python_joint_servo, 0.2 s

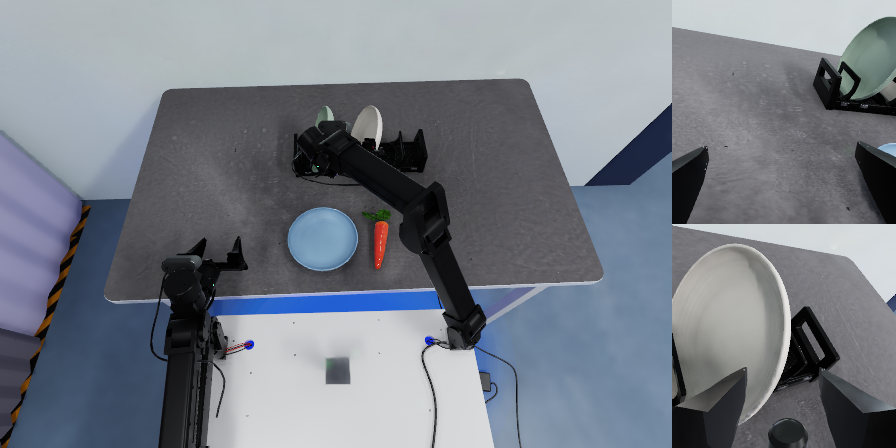R joints 42 132 123 -63 62 42, 475 -98 193, 68 -57 -45, -41 -81 41, 45. L joints 3 1 4 -15 12 -10, 230 279 139, 96 -17 -22, -12 -97 22, 91. Camera -159 1 930, 47 -1 -88, -4 -100 -1
right.servo_j([0.734, 2.302, 2.151, -1.096, 1.088, 0.742])
right.gripper.move(0.045)
left.servo_j([0.051, 0.024, 0.077, -0.266, 0.217, -0.170])
left.gripper.move(0.091)

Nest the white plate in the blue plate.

right.servo_j([0.724, 2.338, 2.203, -1.079, 1.148, 0.652])
right.gripper.move(0.046)
